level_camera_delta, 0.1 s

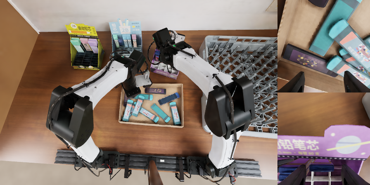R 122 620 436, 25 79 56, 92 -2 -39, 43. L -82 672 273, -1 100 0, 39 0 -92, 44. Camera 750, -7 93 37, 100 7 0

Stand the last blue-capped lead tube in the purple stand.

R495473480503501501503 L510500501500500500499
